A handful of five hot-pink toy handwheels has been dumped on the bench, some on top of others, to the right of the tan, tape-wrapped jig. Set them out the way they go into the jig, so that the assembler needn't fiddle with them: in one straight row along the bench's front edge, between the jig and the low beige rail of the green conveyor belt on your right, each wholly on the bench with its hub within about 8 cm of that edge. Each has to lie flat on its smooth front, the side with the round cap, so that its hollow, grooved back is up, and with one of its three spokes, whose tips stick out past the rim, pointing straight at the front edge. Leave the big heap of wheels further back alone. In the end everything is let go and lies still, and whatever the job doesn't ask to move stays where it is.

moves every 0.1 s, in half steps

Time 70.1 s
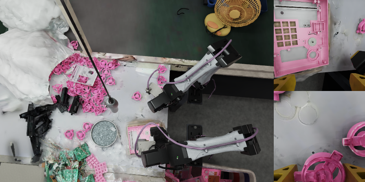C574 R529764313482597514562500578051 L520735264475589539492458591062

R506516491499484504490
R506518494499488501490
R507520496500490500490
R507522496500490500490 L501502499
R508518497500492500490
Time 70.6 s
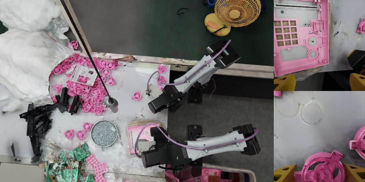C574 R529767313481597513560501580051 L520735264476589539491458591062

R508512497500492500490
R507506498500492500490
R507506498500492500490
R508506500501492499490
R510506498501494499490
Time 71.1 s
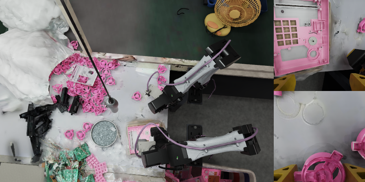C574 R529767313480597513559502580051 L520735264476589539492459591062

R511506500501494499490
R511506500501494499490
R510506501501494499490
R510506501501494499490
R510506501501494499490
R511506500501494499490
R511506500500494497490
R508504500
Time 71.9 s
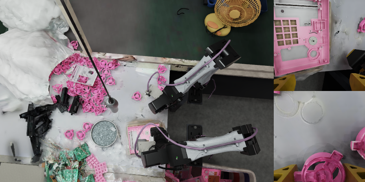C574 R529767313480597513559501581051 L520735264476589539492459591062

R506504500
R507504498
R507504498
R507504498
R506504500
R508504500
R506502500
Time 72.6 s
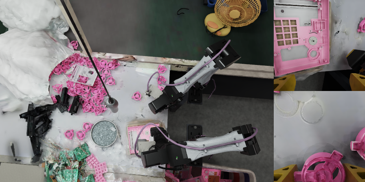C574 R529768313480597513558501581051 L520735264476589539492459591062

R506502500
R504502499
R504502499
R504502499
R506504500501498499490
R504508501503500497490
R507514504504500493490
R509518506506500491490
R507514504504500493490
R506510503
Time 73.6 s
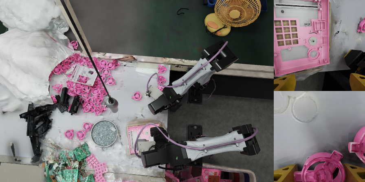C574 R530770313484597516558496581051 L520735264476589539492459591062

R500498500500500500490
R497492497497500503490
R497492497497500503518
R497492497497500503518
R496492496497500503514
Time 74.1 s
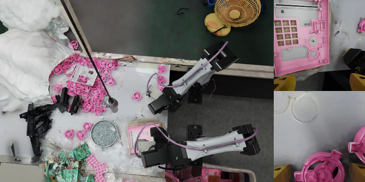C574 R530770313484597516558496581067 L520735264476589539492459591062

R497494497
R497494497
R499494496
R499494496
R499494496
R497484497
R497476497
R497454497493502502510
R497434497490504499510
R500426506480512495506
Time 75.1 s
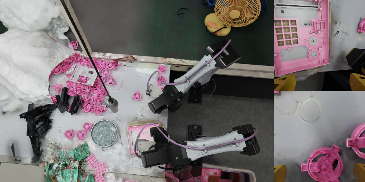C574 R529764313482598513559500581077 L520735264476589539492459591062

R505428518473520488500
R518442534470526479500 L503506511496500499500
R523452536468528475500 L508512524493502496500
R525462532468528475500 L509522548487506493510
R523468528470528474500 L510530568483510492510
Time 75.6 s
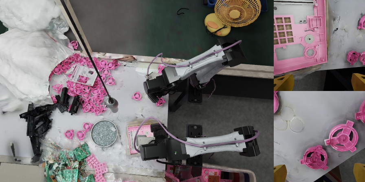C574 R529755322493600500576506565078 L521736269481591536495462592069

R520472517474520481500 L507532562483508492506
R517474514476520482500 L497532561482504496500
R516476515477520481500 L487534562482502496500
R513478515478522482500 L481536563482502499500
R512478517478522479500 L474532567483498503500
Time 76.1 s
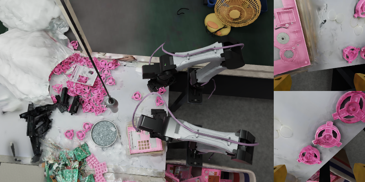C574 R531752329502599489587504549078 L522742284489595528504473596072

R513480515477522478500 L464526569486494509500
R512480514478522479500 L459518569489494512500
R513480512477522481500 L452516573490490513500
R514478511474524481500 L448516574490488516500
R512480511474524481500 L449516570490486516500
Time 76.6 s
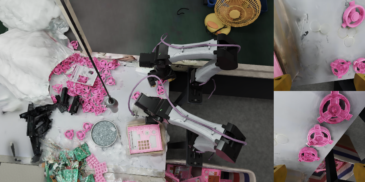C574 R532750335510597478594498533078 L517747299487597520505480598072

R511478508474524481500 L447520569492482517500
R513478507473524479500 L445522569493478519500
R511476505474522481500 L445520566496478518500
R511476505473524482500 L442524566498472520500
R511474503473522482500 L440522559498470520500
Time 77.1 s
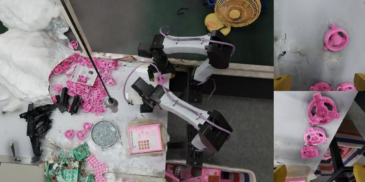C574 R533749340515592465598491517078 L508752312479597514497485599072

R510476501474520483500 L446522553498470520500
R508478494479514488500 L458516538497476517500
R510480490481510490500 L465516525499478516500
R508480489483508492500 L471518519497480514500
R507480490484508493500 L472522517497482511500
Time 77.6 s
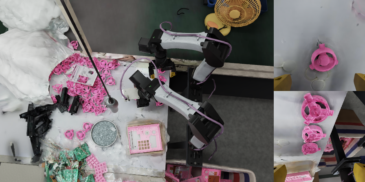C574 R534748341516589457599487510078 L502756318472595509485486598072

R506482491484506493500 L476522519496486510500
R506484491486506495500 L479518516497488509500
R504484490487506493500 L482512513499490510500
R504484490489504495500 L487512510497492509500
R503484489490504496500 L492516506497494506500
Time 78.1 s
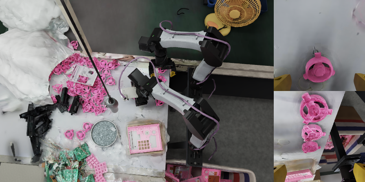C574 R534747342517588455599486508078 L499759320469595507480486597072

R504486490490504496500 L494520506494494503500
R504486490490504496500 L496518504494496503500
R505486489490504496500 L496512504496496504500
R505486489490502496500 L497506503
R505486489490502496500 L496504504
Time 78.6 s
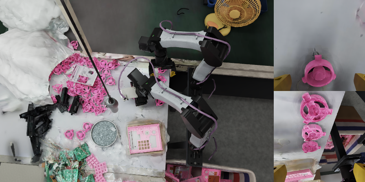C574 R534747342516588455599486508078 L499761320470595505478488597072

R505486489490502496500 L497504503
R505486489490504496500 L499504504
R504486490490504496500 L499504504
R503488491493502496500 L499504504
R501488493494502497500 L499504504
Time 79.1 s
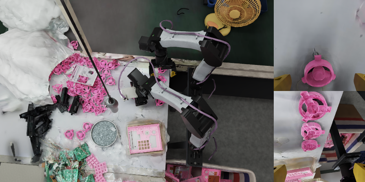C574 R534747341517587453599485508078 L499761320469595505477488597072

R501490493494502497500 L497504503
R503490491494502497500 L499504501
R503490491494502497500 L497504500
R503490491494502497500
R503492491494502497500
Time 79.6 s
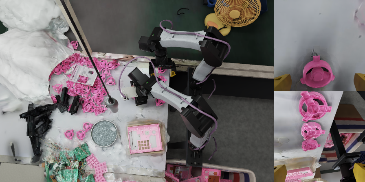C574 R534747341517587453599485508078 L498761320468595505478488597072

R503492491494502497500
R501492493
R501492496
R501494496
R501494496
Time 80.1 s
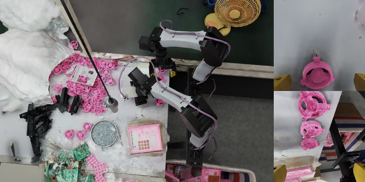C574 R534746341517586452599485508078 L498761320467594504477488597072

R501494496
R501494496
R501494496
R501494496
R501494496
R501496496
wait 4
R499500496496504501500 L507514504503500494500
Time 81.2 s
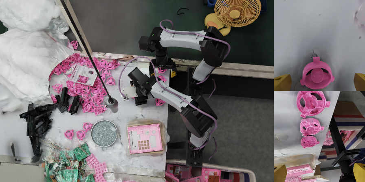C574 R535746340517585451599485508078 L498761321467594504477488597072

R497498494493508504500 L510524510504500490500
R494494483483518509500 L514542508503500486500
R492492476476526513500 L516552507500498483500
R492492468472530517500 L516546504500498486500
R488490466471530522500 L513538501498500487500
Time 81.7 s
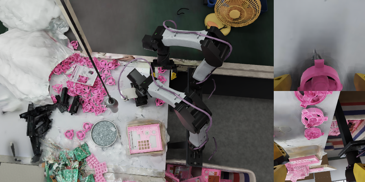C574 R534745337507579439599489497078 L500770321474597501476492597072

R484488471476526522500 L510524501500500492500
R481490476481524520500 L510520501500500492500
R484492482485520516500 L510518501501500493500
R487494485486516514500 L510520501500500492500
R488496486488514513500 L510520501500500492464
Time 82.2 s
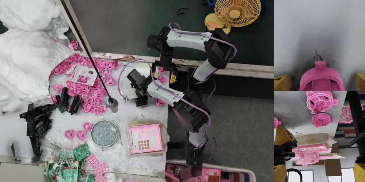C574 R533743333493571430599496486078 L500771320475597500475493597064

R490496487489514512500 L510520501500500492464
R491496489490512513500 L510516504501500493480
R491496489492512511500 L510514504503500491492
R491496489492512511500 L507504507506500494492
R493496487492510511500 L504494510508500497492
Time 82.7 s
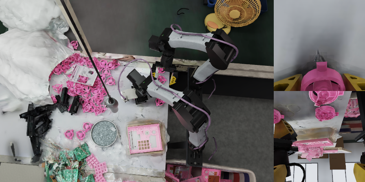C574 R532743331486566427598499481078 L500771320475597499475494597045

R493496490492510511500 L506486508508500497490
R493498490492510511500 L507478510508500497490
R493498490490510510500 L509460508514504497490
R493498490490510510500 L509442508521508495490
R493496490493510510500 L510430507534516497490
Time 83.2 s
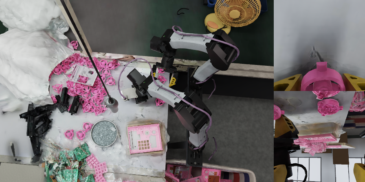C574 R531742330481562424597501477078 L501768322476597505477490597045

R494496492493510510500 L513428501542522496490
R494496492493510510500 L515438493547528498490
R494496492492510511500 L514444500550534501490
R493498490490508510500 L520444508552540506490
R493496490492508511500 L520442514555542509490
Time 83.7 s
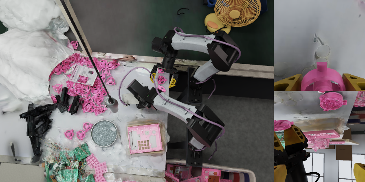C574 R531742328476557422596504473078 L504760317480593530489468594045

R493496490492508511500 L521438515555544512490
R493496490492508511500 L521436515555546515490
R493496490490508510500 L527436515555548515490
R493496490490510510500 L531434514555550515490
R493496490489510512500 L537434513555550512490
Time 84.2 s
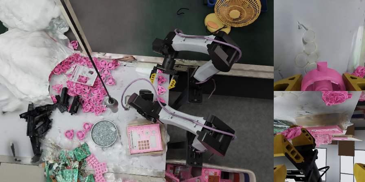C574 R530741327472552420595505470078 L509754316487581557509443582045

R494494492490510513500 L541432512555552512490
R493494490490508513500 L548434510557550507490
R493494490490508513500 L554434508558548503490
R491494489488508513500 L562436505559546496490
R493494487488508513500 L568438502562542490490
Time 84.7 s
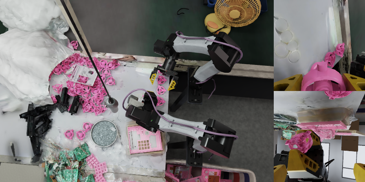C574 R530741325467546418594507466078 L515747315503562578526424559045

R493492487486508514500 L568438502563536486490
R491492486486508514500 L566444500565532482490
R491490483483506517500 L562446499565526476490
R490490479482506519500 L559446496567520473490
R488486472476504522500 L549448498559512476490
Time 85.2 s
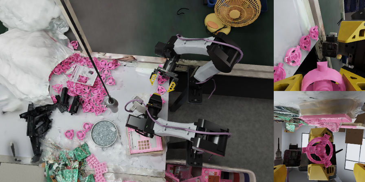C574 R529740323461537415592509462078 L525743314522535591522407531045

R485484463471500525500 L538448498551506482490
R484482459474492522500 L523452500538502489490
R482484461479486519500 L511458500530500495490
R485486466485486513500 L507468498524498495490
R487486473489488512500 L506472497518498495490
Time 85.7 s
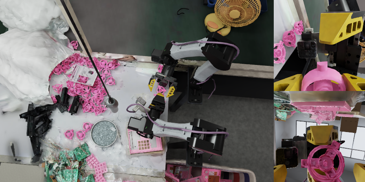C574 R528739315466524409594510468078 L528740315526523594518403518045

R486484480493490510500 L503474497517498497490
R486486480494490509500 L500474497517498497490
R488488483496490507500 L500474497517498497490
R493492490496496507500 L496472501514500500490
R493494499497500506500 L492470506513500504490
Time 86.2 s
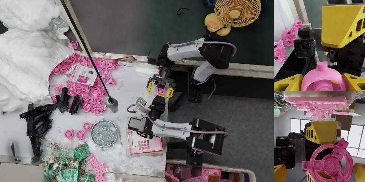C574 R526739312472522407596511473078 L529740314527522594518403518045

R497494500497502506500 L490468507511500505490
R497494500497502506500 L492470506513500504490
R499494499497502506500 L493470504513500504490
R499494499497500506500 L492472503513500504490
R499494499497500506500 L494472503513500504490
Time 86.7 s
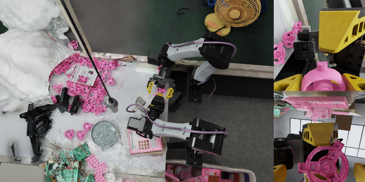C574 R526739312472522407596511474078 L528739315526522594519403518045

R499494499497500506500 L494474503511500503490
R497494497497500506500 L497474503511500503490
R496494499497502506500 L497474503511500503490
R496494499497502506500 L497474503511500503490
R496494499497502506500 L497474503511500503490
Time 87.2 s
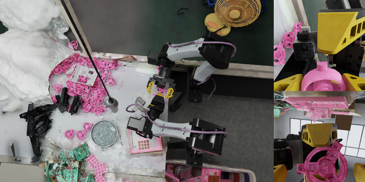C574 R526739312472522407596511473078 L527739315526522594519403517045

R499494499497500506500 L496474501511500503490
R499494499497500506500 L497474503511500503490
R499492499497500506500 L499478501510500501490
R497492497497500506500 L501482501508500500490
R497492497499500507500 L501482501508500500490
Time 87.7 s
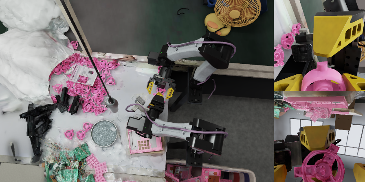C574 R526739312472522407596511474078 L527738315526521594520403516045

R496494499499502507500 L501482501508500500490
R496494499499502507500 L501482501508500500490
R497494500497502509500 L501482501508500500490
R499492499497500509500 L501482501508500500490
R500494497497500506500 L501484501507500501490
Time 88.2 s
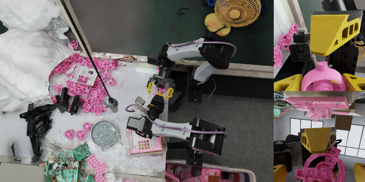C574 R526739312472522407596511473078 L527737315526519595520403514045

R500494497497500506500 L501488501
R499494499497500506500 L503492500
R499494499497500506500 L501494499
R499494499497500506500
R497494497497502506500
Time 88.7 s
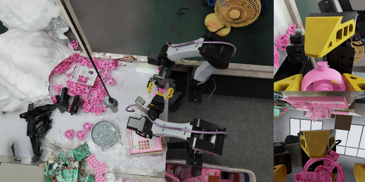C574 R526739312472522407596511474078 L527737315526518595520403513045

R497494497497502506500
R496494499497502506500
R499494499497500506500
R500494497497500506500
R500494497497500506500
